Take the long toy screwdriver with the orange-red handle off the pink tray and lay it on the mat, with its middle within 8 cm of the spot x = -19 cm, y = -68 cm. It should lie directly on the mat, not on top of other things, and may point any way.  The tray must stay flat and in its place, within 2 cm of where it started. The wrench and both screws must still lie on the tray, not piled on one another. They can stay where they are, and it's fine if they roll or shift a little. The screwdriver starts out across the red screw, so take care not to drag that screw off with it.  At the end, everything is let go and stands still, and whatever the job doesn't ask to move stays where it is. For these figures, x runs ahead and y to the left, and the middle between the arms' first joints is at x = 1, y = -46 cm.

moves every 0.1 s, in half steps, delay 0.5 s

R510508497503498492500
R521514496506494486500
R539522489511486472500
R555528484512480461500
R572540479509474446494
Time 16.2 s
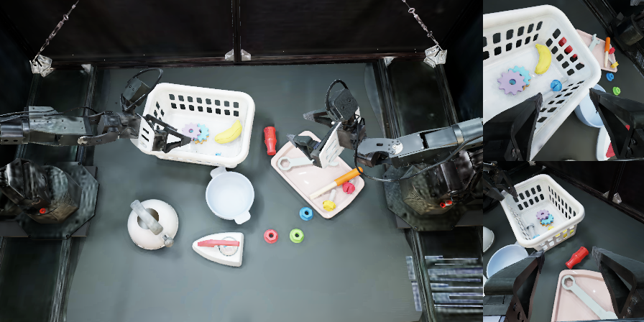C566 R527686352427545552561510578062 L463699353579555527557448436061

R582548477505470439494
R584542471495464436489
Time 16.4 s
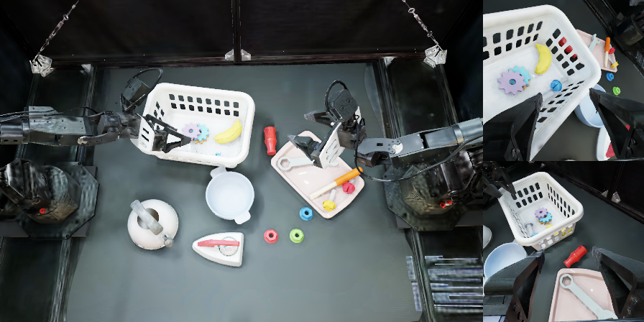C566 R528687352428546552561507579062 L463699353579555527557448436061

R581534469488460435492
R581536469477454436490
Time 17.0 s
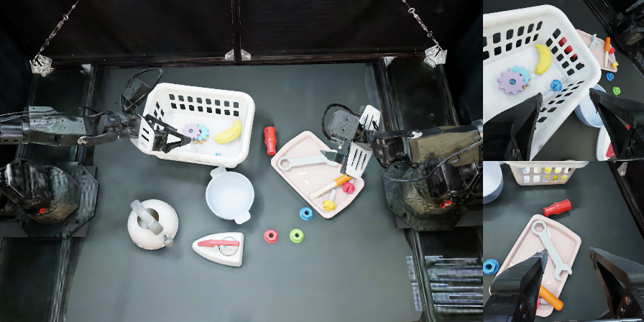C566 R547698349448575541529471591051 L463699353579555527557448436061

R547546474469454487500
R519528484478468500500
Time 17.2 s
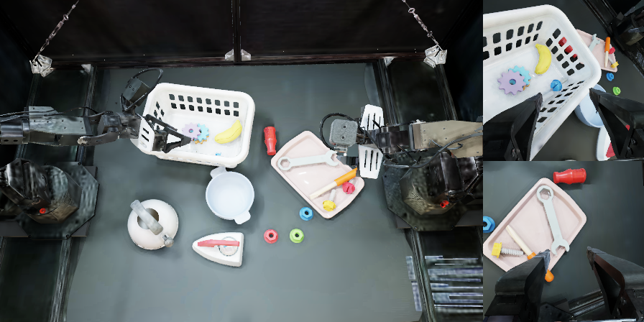C566 R556703347461588529506471596045 L463699353579555527557449436061

R503520492485482505500
R496508496491492504500
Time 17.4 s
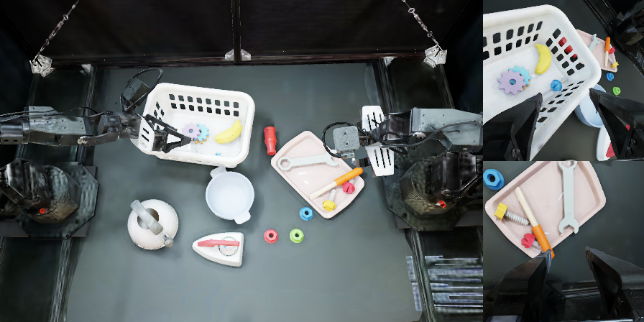C566 R563708344473595514483481597043 L463699353579555527557449436061

R496504493496496500500
R496502493
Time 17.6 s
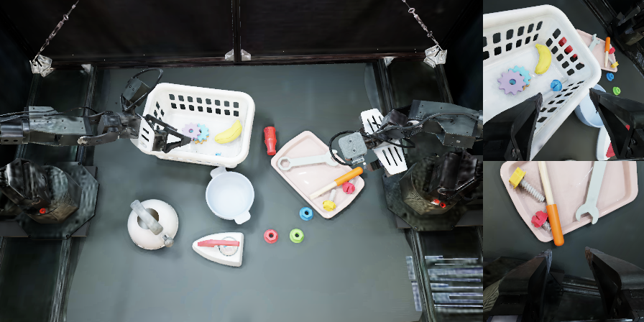C566 R571713342481598498460494592043 L463699353579555527557449436061

R496500496
R495500494
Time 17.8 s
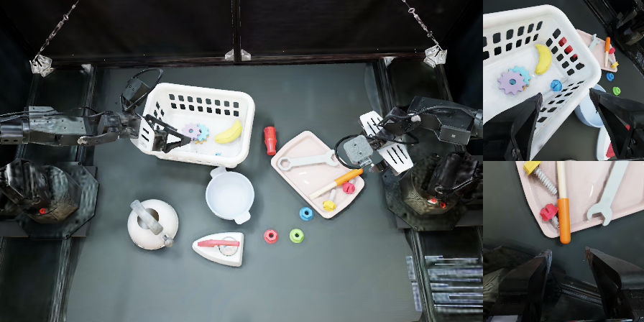C566 R572715342481598493455497589043 L463699353579555527557449436061

R496500496
R495500494
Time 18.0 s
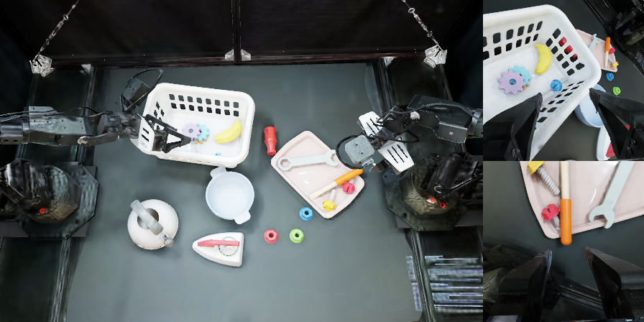C566 R572716342481598491453499588043 L463699353579555527557449436061

R495500494
R496500496
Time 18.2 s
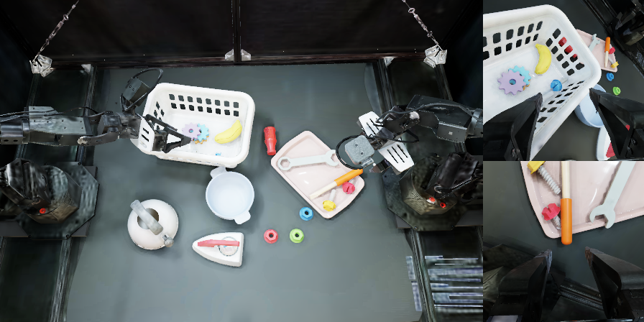C566 R572716342481598491452499588043 L463699353579555527557449436061

R496500496
R495500494
R496500496
R495500494
R496500496
R496500496
R496500496
R496500496
R494500496
R494498496
R494500496
R494500496
R493498495
R493498495
R494500496
R494498496
R494498496
R494498496
R493510495
R493522490
R496540491
R496554491
R495560494
R493560495497502504500
R495548494
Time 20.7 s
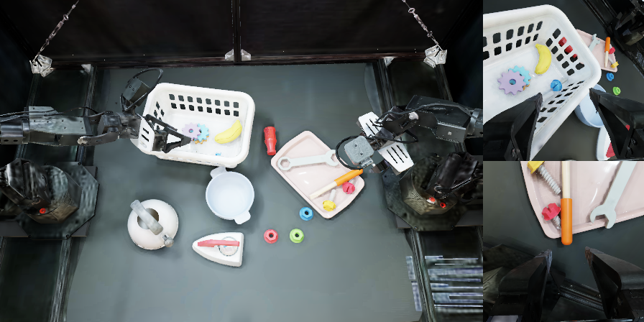C566 R572717341481598491452499588042 L463699353579555527557449436061

R496536496
R496518497498502501487
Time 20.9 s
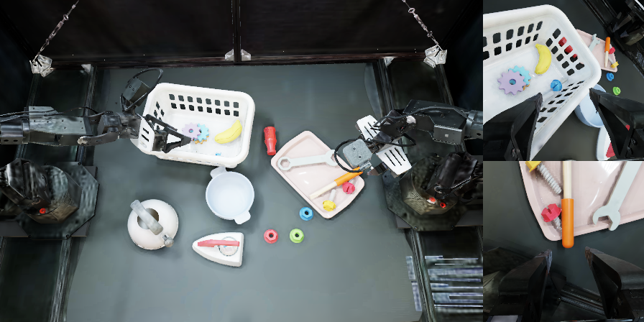C566 R572721341482598491452499588043 L463699353579555527557449436061

R497506499498502501487
R497502499498502501464
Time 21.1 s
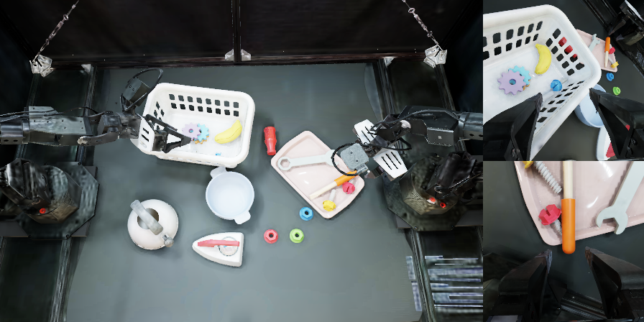C566 R572726341481598491452499588043 L463699353579555527557449436061

R496502497498502501470
R496502497498502501483
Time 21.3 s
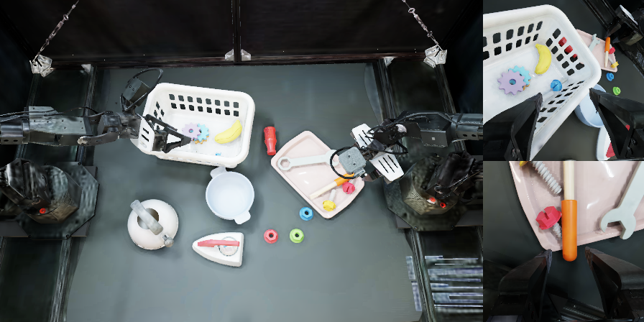C566 R571730341481598490453499588042 L463699353579555527557449436061

R496500497500502500483
R495500498501502502483
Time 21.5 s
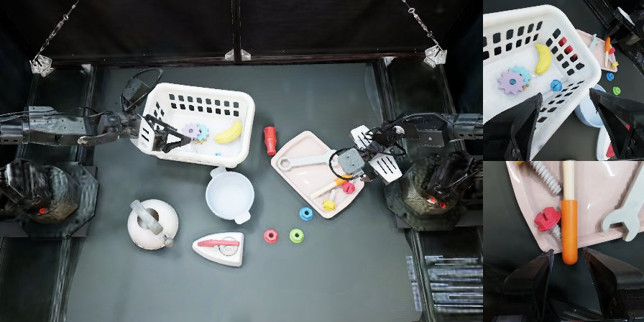C566 R571731341481598490453499588034 L463699353579555527557449436061

R488484504
R481468507502500504490
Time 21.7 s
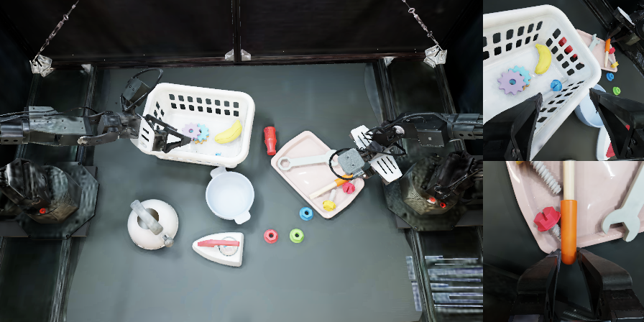C566 R571731341481598490453500588019 L463699353579555527557449436061

R483450506
R487436504
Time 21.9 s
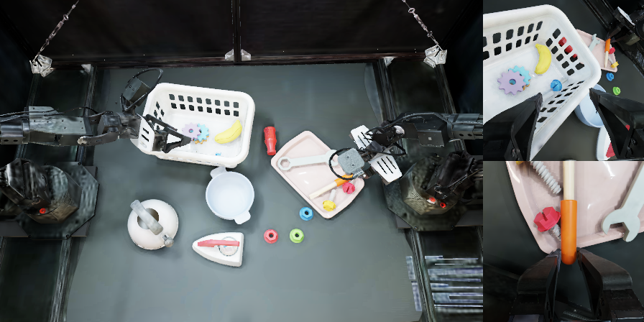C566 R571731341481598490453500588019 L463699353579555527557449436061

R487430496
R488428486
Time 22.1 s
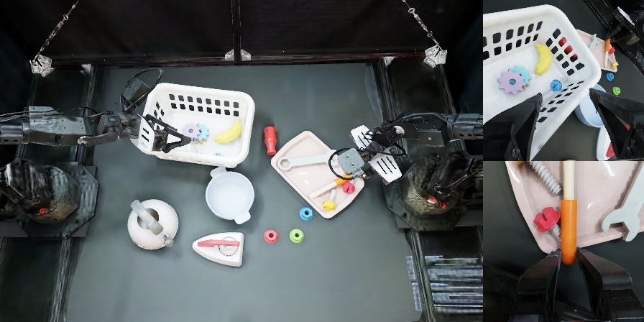C566 R571731341481598490453500588019 L463699353579555527557449436061

R486442480
R487454479
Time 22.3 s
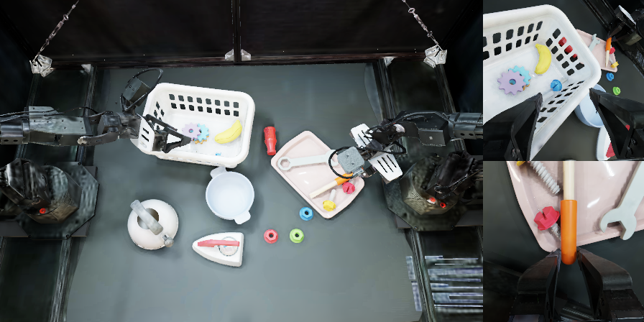C566 R571729342481598490453500588019 L463699353579555527557449436061

R493478486
R499496489498500501490
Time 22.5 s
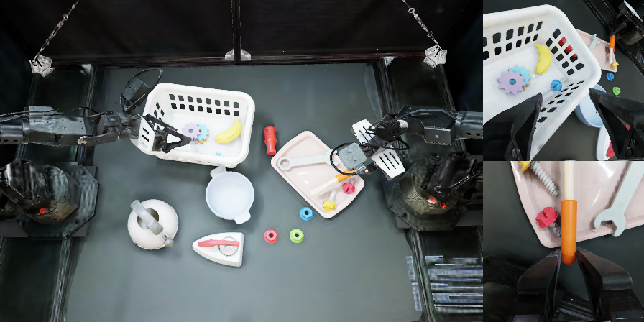C566 R571724342481598491453499588019 L463699353579555527557449436061

R497500495
R497502495
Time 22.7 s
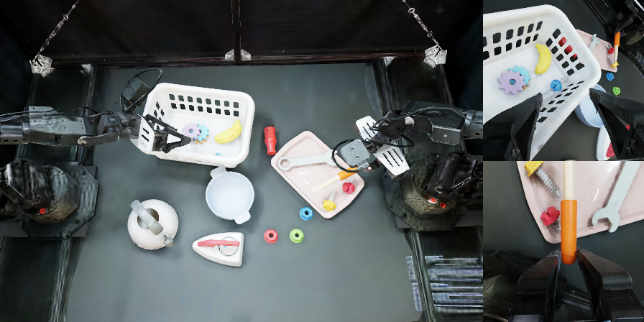C566 R571718340481598491454499589019 L463699353579555527557449436061

R496500496
R497502495
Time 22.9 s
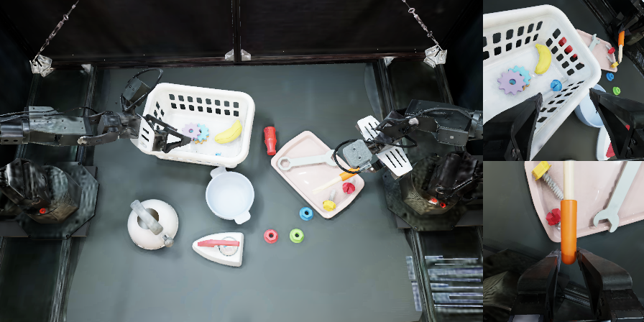C566 R571716339481598491453499588019 L463699353579555527557449436061

R497502495
R496500496
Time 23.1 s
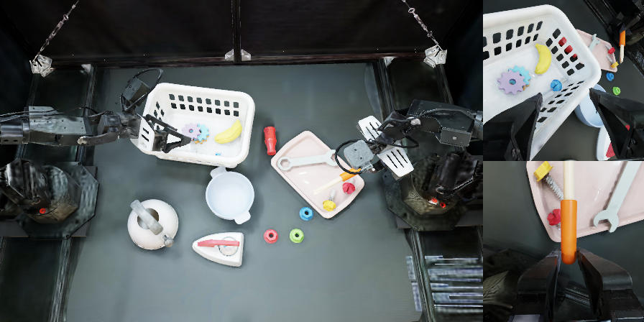C566 R571715339481598491453499588019 L463699353579555527557449436061

R496500496
R497500495
R496500496
R496500496
R496500496
R496500496
R494500496
R496500496
R496500496
R494498496
R496500496
R496498496
R496500496
R496500496
R496498496
R496500496
R496500496
R496498496
R496498496
R496502479
R495506462
R489504429498498505490
R484500405497496508490
R468488377496494513490
R457480360495494516490
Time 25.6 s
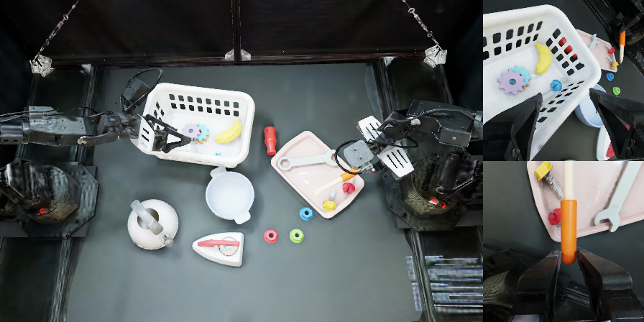C566 R571715338481598491454500589019 L463699353579555527557449436061

R459484351493492517490
R463490346492492515490
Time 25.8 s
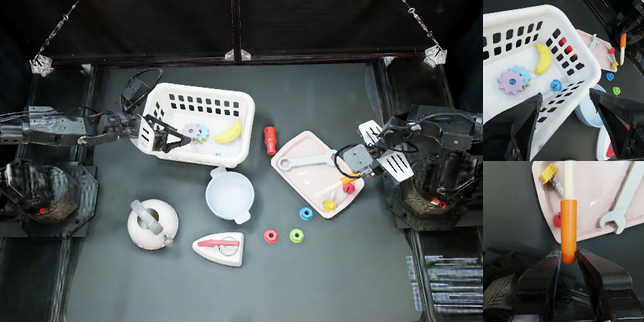C566 R571716334481598491455500589019 L463699353579555527557449436061

R471512358493492513490
R471528367495494512490
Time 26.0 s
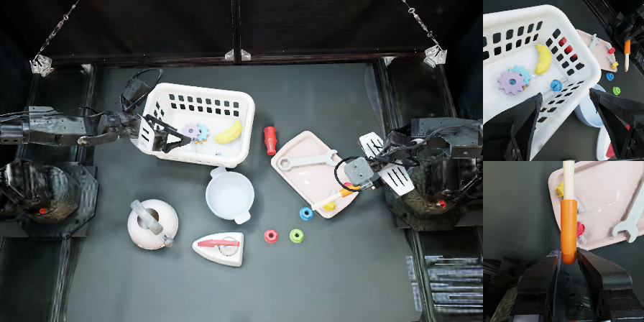C566 R569716326479597490456500590019 L463699353579555527557449436061

R485550407497494508490
R499570440500494504490
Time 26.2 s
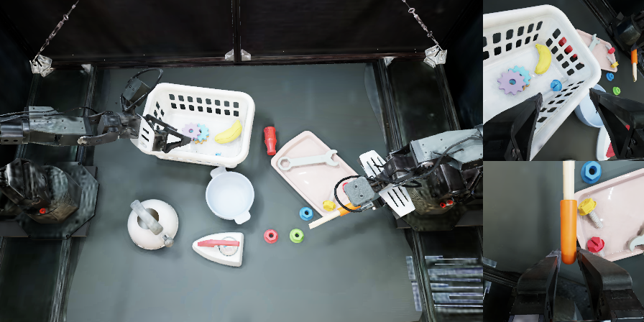C566 R566715310475596488456500590019 L463699353579555527557449436061

R501568470
R502562486
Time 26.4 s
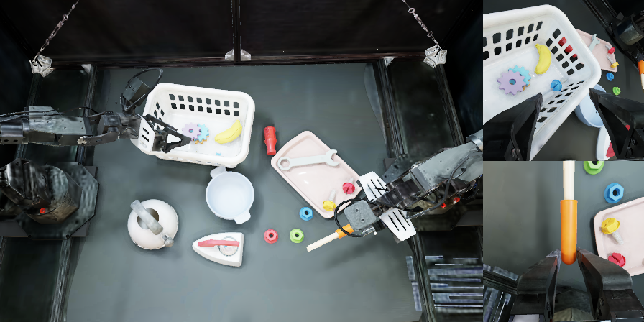C566 R564717298474595486455501589019 L463699353579555527557449436061

R501546493
R501532493
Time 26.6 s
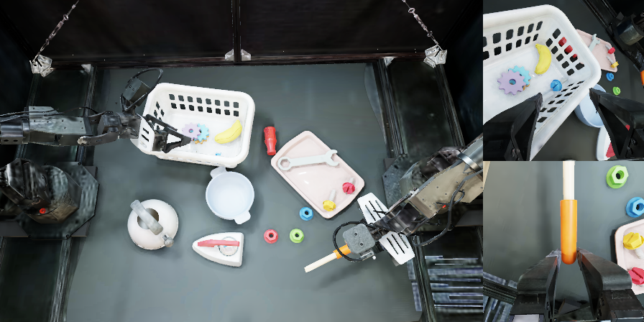C566 R563720291473595486455500589019 L463699353579555527557449436061

R498514492
R496500491
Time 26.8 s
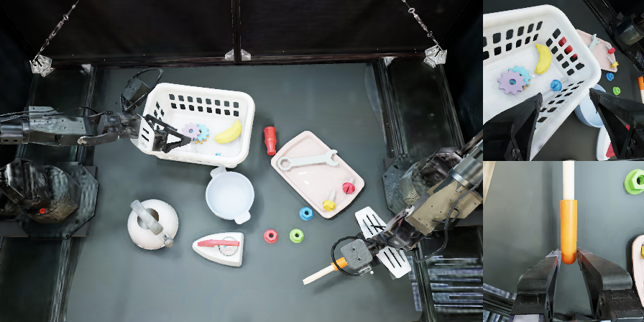C566 R563726287472595486455500589019 L463699353579555527557449436061

R500500500500500500490
hold
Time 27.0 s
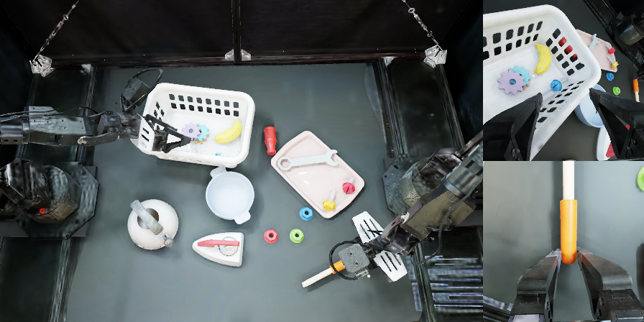C566 R563732286472595487455499589019 L463699353579555527557449436061

hold
hold
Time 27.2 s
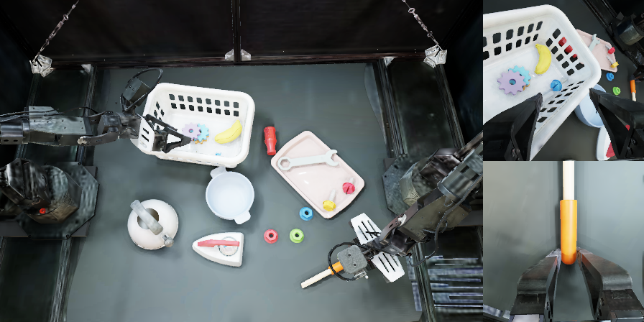C566 R563734287472595487454499589019 L463699353579555527557449436061

R500498500500500500520
R499498498500500500520
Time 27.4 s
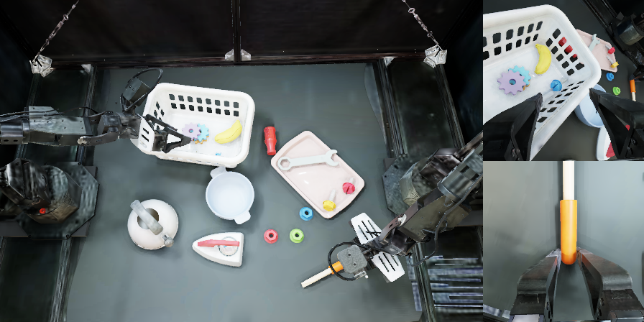C566 R563735287472595487454499589019 L463699353579555527557449436061

R497496499500500500516
R497496495
